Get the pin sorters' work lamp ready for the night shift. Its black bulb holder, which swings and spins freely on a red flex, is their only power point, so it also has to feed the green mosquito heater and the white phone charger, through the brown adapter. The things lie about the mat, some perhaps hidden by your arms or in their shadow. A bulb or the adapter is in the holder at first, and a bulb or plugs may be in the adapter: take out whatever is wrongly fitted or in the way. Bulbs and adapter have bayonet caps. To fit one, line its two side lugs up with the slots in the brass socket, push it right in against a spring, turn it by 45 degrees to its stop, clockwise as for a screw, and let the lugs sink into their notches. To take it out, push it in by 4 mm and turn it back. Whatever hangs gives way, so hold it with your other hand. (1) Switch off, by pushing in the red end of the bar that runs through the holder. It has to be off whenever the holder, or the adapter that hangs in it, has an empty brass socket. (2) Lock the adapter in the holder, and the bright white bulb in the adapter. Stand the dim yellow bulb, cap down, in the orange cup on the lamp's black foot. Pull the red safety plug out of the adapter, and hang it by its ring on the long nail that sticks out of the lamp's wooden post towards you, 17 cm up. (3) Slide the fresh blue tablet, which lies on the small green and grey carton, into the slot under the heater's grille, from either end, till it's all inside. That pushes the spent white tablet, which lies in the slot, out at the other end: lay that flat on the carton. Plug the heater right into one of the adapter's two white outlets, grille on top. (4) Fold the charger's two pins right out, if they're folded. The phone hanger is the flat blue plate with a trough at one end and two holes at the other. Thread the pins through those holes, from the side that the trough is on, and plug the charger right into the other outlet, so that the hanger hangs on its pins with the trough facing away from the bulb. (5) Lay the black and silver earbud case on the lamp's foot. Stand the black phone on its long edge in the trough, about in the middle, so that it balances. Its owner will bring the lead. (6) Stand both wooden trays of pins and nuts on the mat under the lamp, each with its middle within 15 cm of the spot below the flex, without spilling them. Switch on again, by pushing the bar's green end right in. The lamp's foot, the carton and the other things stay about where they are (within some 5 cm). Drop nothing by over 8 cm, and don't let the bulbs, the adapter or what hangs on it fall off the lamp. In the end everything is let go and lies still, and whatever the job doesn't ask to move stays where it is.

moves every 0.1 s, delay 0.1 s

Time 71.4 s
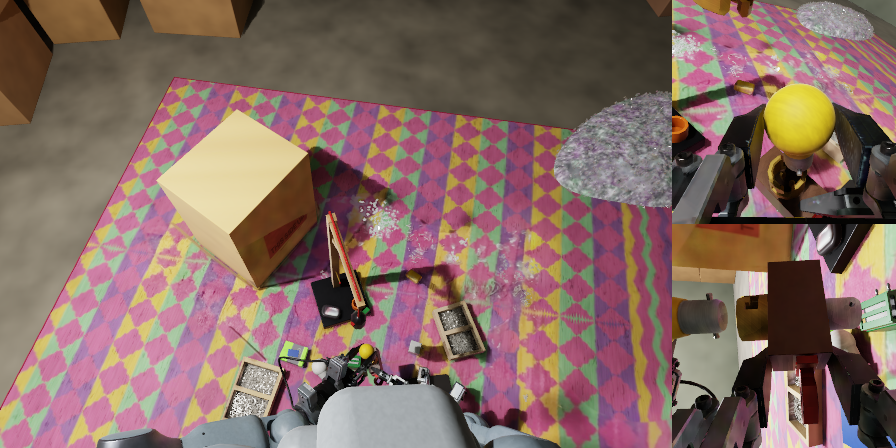C561 R516827307423532556534594493036e631740235 L513803318565527571575467443041e386741247

L488510529501500505490
L490521532501500506490
L492527532501500507490
L492528532501500507490
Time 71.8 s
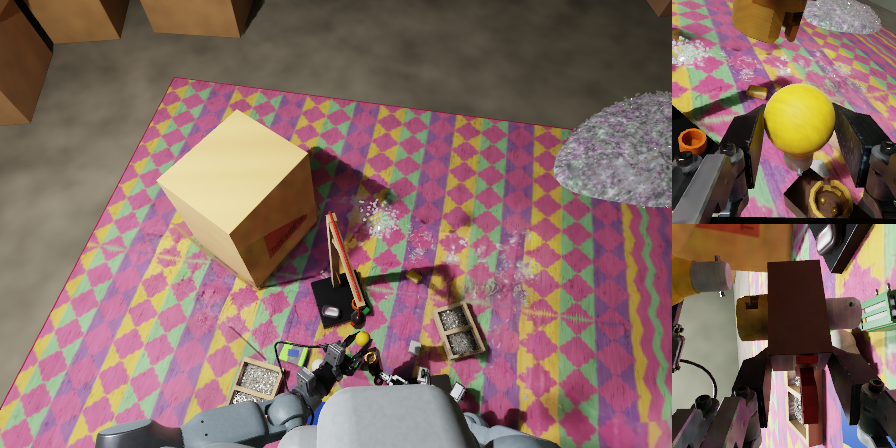C561 R516827307423532556534594493036e631740235 L511806328565529570576473441041e387741250

L493528533501500507490
L492528533501500507490
L492528533501500507490
L492529533501499507490
